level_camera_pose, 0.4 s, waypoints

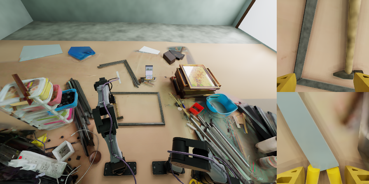R 385 838 40, 2 100 5, 91 1 -41, 39. L -214 724 483, -4 99 10, 96 1 28, 57. Camera 850, 2 76 65, 100 -3 0
R596709260502600505591501459039 L447681371496599510596501528057

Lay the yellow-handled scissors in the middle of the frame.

R597705263502600504591500459000 L447681371496599510596501528058
